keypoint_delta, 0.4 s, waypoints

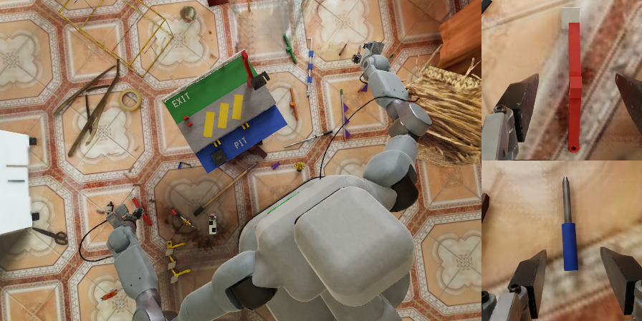R 575 1521 580, 10 88 46, 97 1 -24, 45. L -477 1443 -149, -17 95 26, 82 -1 57, 61. Camera 1533, 0 100 5, 100 0 0

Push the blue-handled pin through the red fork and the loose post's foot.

R500500501543500489456499510 L500500500497500497504500503
